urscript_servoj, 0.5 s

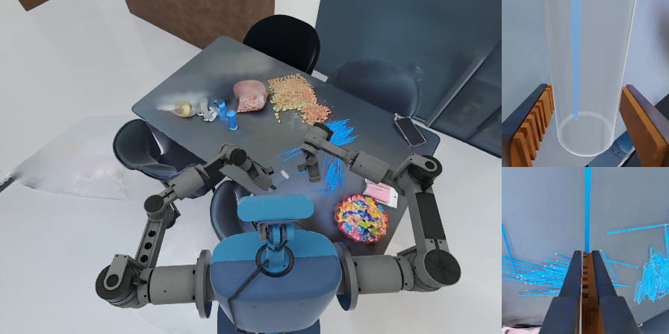R joints 20 84 -61 71 94 -42, 468 -217 88, 28 -24 -93, 96 13 25, 0. L joints -15 99 -44 -116 64 20, 422 -39 58, -9 -59 -80, -89 -31 33, 38. Camera -113 48 1114, 51 0 -86, -4 -100 -2
servoj([0.3444, 1.4575, -1.0686, 1.2327, 1.6325, -0.7327]) # right
rq_move(255) # right
servoj([-0.2579, 1.7232, -0.7640, -2.0296, 1.1251, 0.3502]) # left
rq_move(112) # left

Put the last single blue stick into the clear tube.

servoj([0.3900, 1.5402, -1.1529, 1.0568, 1.6869, -0.8673]) # right
servoj([-0.2645, 1.7274, -0.7764, -2.0263, 1.1216, 0.3474]) # left
rq_move(159) # left
